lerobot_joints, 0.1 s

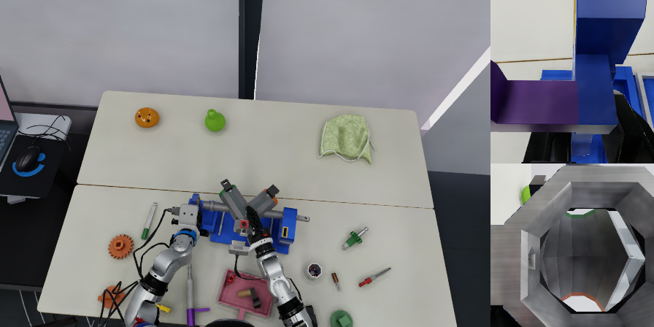R joints -31 -9 26 1 -73 7 9, 392 -10 143, 91 42 1, -1 -1 100, 56. L joints -41 39 -17 -4 -61 47 32, 404 147 90, 85 -7 -53, -9 -100 -1, 16. Camera 39 -18 1109, 47 3 -88, 6 -100 0
{"right_j1.pos": -31.1, "right_j2.pos": -9.1, "right_j3.pos": 26.1, "right_j4.pos": 1.5, "right_j5.pos": -72.9, "right_j6.pos": 7.2, "right_j7.pos": 9.2, "right_grip.pos": 68, "left_j1.pos": -40.6, "left_j2.pos": 39.1, "left_j3.pos": -16.8, "left_j4.pos": -4.4, "left_j5.pos": -61.2, "left_j6.pos": 46.8, "left_j7.pos": 32.3, "left_grip.pos": 19}

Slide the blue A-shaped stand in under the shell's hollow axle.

{"right_j1.pos": -31.2, "right_j2.pos": -8.1, "right_j3.pos": 26.5, "right_j4.pos": 1.9, "right_j5.pos": -74.6, "right_j6.pos": 9.7, "right_j7.pos": 9.4, "right_grip.pos": 18, "left_j1.pos": -40.0, "left_j2.pos": 38.1, "left_j3.pos": -18.3, "left_j4.pos": -4.0, "left_j5.pos": -58.7, "left_j6.pos": 43.7, "left_j7.pos": 30.5, "left_grip.pos": 0}
